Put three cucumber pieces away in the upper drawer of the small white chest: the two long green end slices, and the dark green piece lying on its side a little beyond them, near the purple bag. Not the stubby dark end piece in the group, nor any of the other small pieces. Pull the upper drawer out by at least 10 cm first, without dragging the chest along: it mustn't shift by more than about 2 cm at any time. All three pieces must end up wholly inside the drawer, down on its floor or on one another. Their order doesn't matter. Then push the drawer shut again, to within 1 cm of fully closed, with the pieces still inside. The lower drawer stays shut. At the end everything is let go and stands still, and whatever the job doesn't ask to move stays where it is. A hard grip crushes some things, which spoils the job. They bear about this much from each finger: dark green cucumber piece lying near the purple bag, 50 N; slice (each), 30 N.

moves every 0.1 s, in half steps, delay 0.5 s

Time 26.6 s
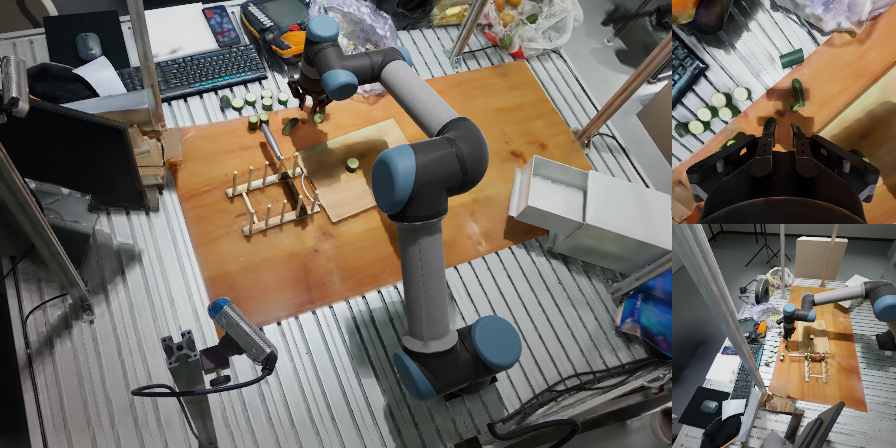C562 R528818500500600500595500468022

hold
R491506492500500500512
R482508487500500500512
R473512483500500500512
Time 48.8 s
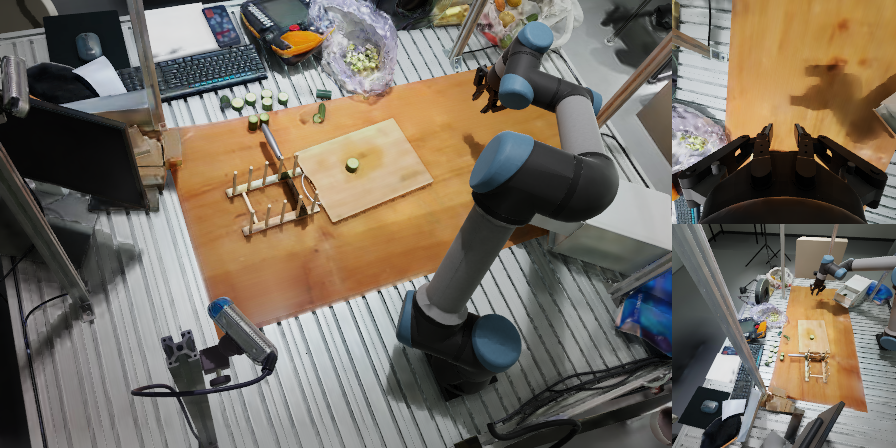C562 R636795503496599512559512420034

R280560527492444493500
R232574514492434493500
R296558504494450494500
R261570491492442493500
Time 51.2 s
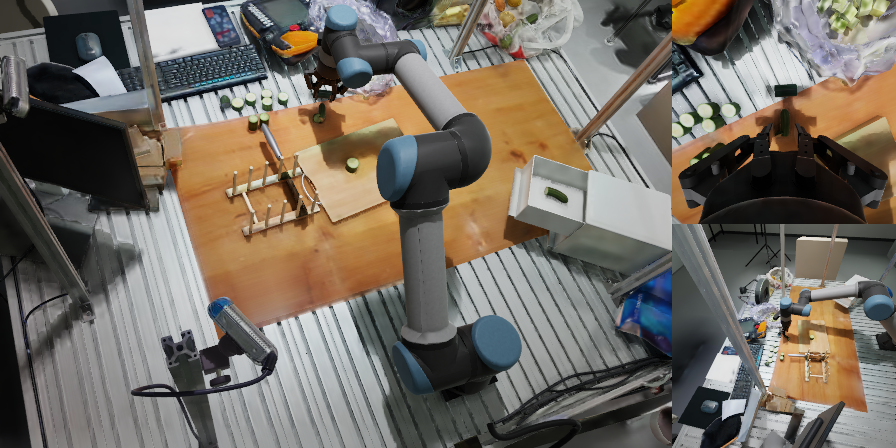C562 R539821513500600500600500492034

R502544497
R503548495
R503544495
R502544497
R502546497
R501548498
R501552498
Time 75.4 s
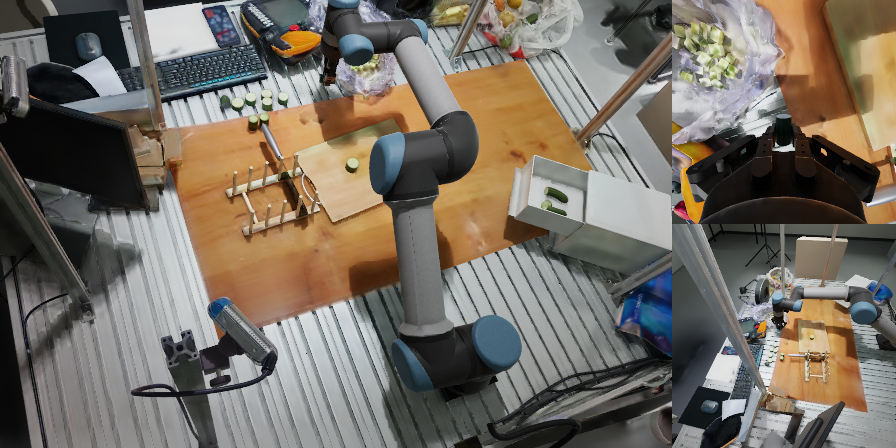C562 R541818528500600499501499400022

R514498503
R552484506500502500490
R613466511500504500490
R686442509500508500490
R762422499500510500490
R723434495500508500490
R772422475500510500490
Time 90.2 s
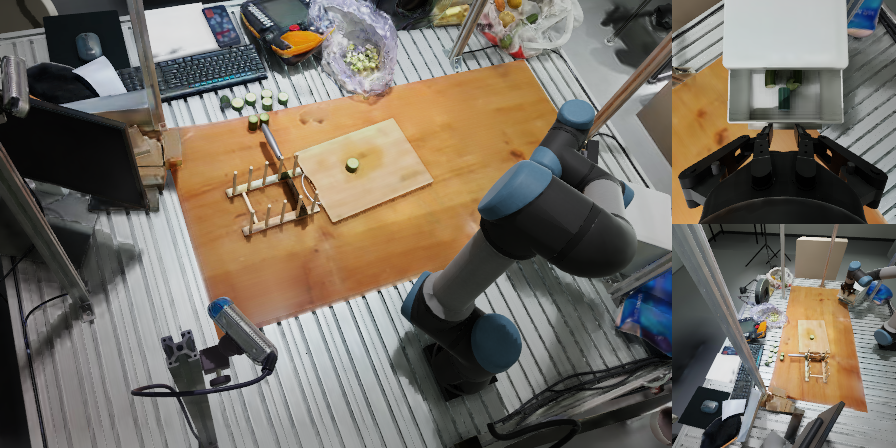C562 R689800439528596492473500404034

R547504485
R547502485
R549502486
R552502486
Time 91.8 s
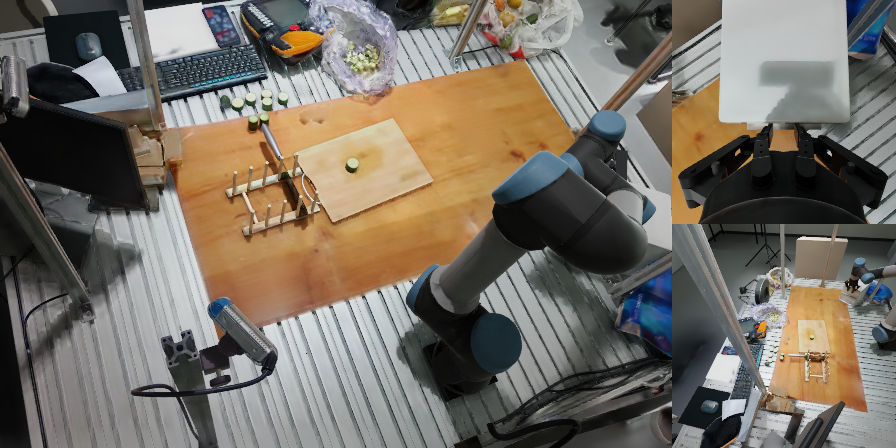C562 R705801435528596492473500404034

R464472507
R466470508
R467468509
R468466507
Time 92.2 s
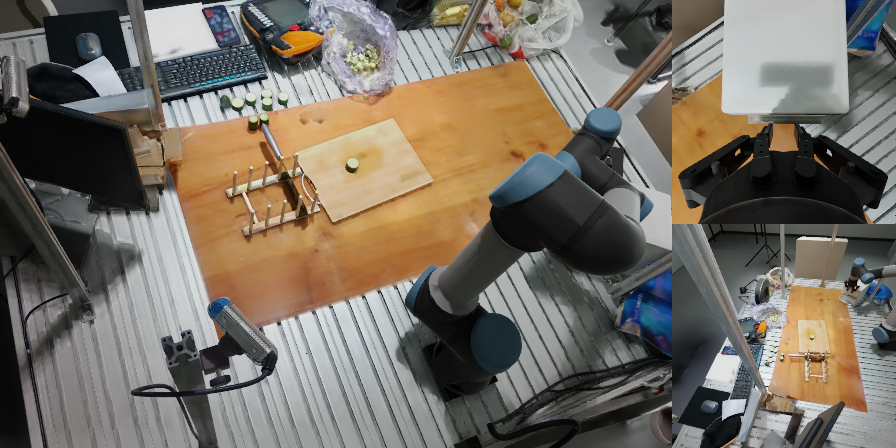C562 R701799436528596492473500404034

R473468508
R481476505
R487484502
R495490502
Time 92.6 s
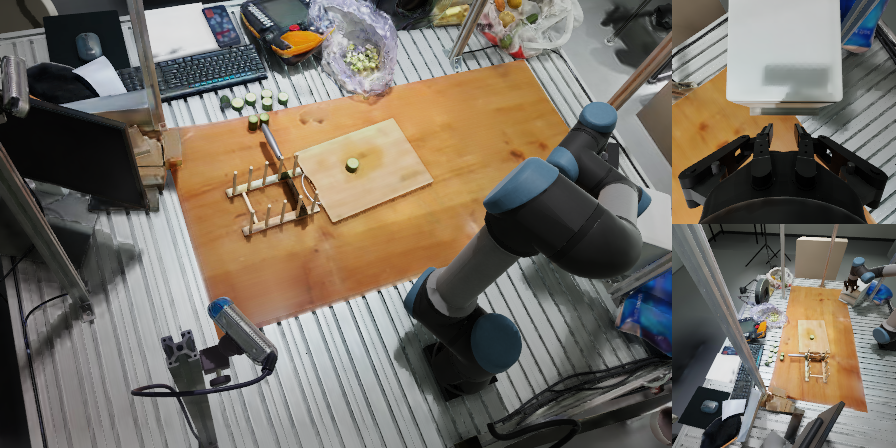C562 R697796437528596492473500404034

R498494499
hold
hold
hold
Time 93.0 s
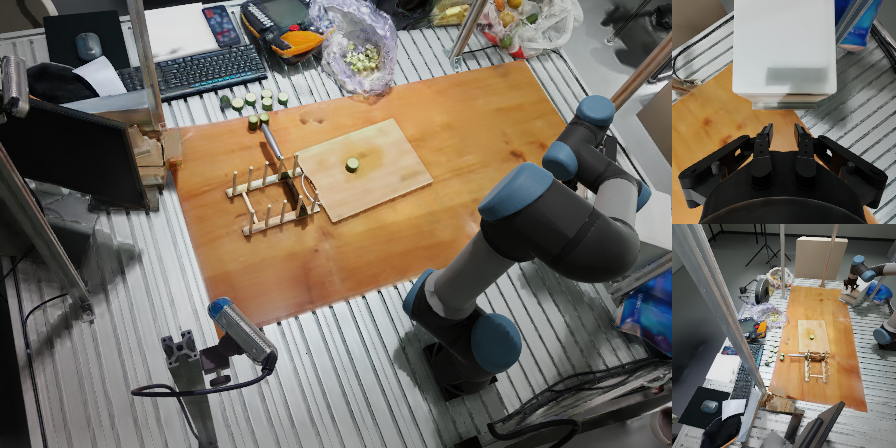C562 R694793438528596492473500404034

hold
hold
hold
hold
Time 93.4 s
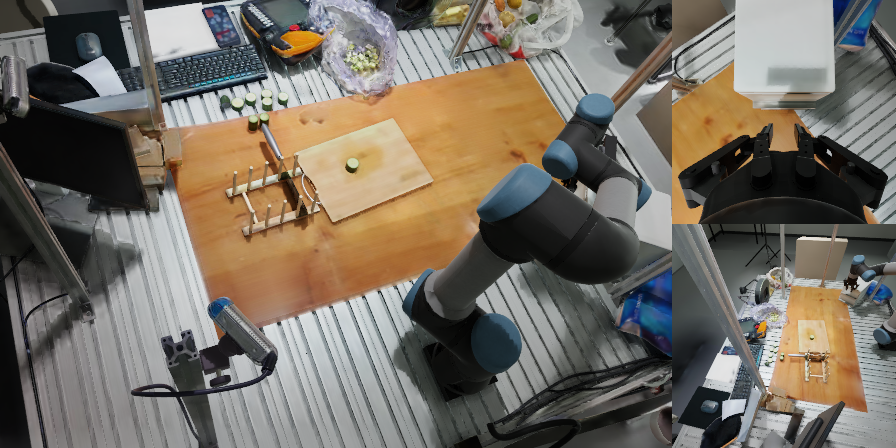C562 R693792438528596492473500404034

hold
hold
hold
hold
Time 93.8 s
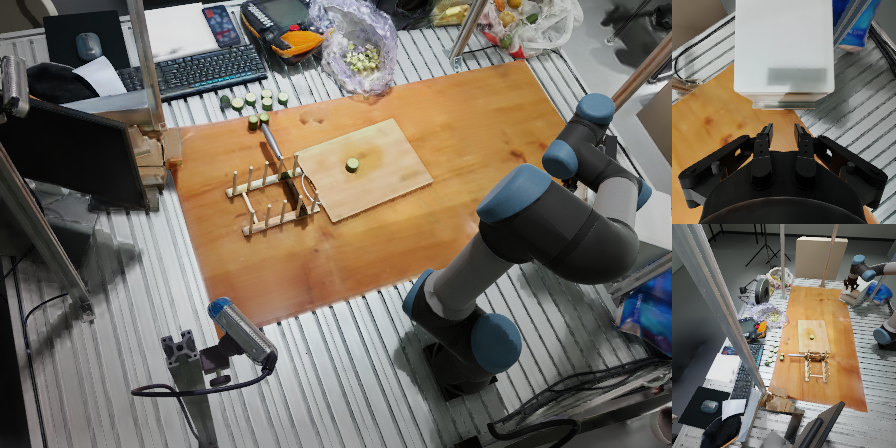C562 R694792438528596492473500404034

hold
hold
hold
hold
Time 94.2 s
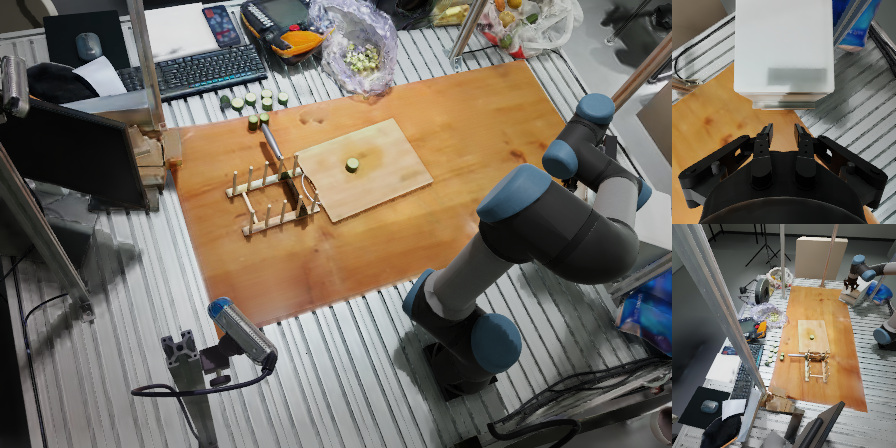C562 R694792438528596492473500404034

done
